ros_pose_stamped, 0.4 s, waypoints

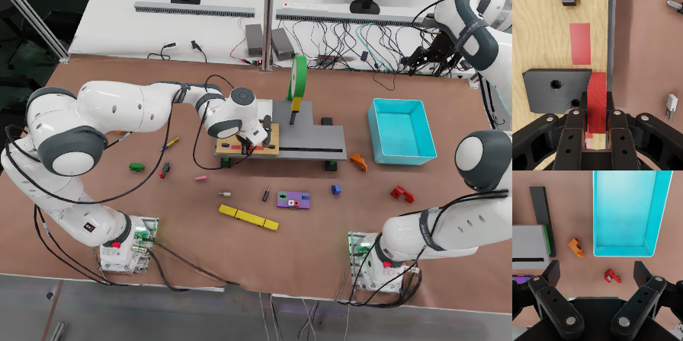R 549 -569 427, -8 -1 -100, 3 -100 0, 88. L 356 49 170, 5 1 -100, -100 -3 -5, 17. Camera -163 -22 1113, 41 2 -91, 7 -100 1
right_pose: {position: {x: 0.5490, y: -0.5693, z: 0.4269}, orientation: {x: 0.999, y: 0.013, z: -0.041, w: 0.002}}
right_gripper: {position: 0.0875}
left_pose: {position: {x: 0.3562, y: 0.0488, z: 0.1696}, orientation: {x: -0.717, y: 0.697, z: -0.014, w: 0.019}}
left_gripper: {position: 0.0173}

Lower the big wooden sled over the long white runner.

right_gripper: {position: 0.0876}
left_pose: {position: {x: 0.3565, y: 0.0374, z: 0.1676}, orientation: {x: -0.716, y: 0.698, z: -0.009, w: 0.015}}
left_gripper: {position: 0.0000}
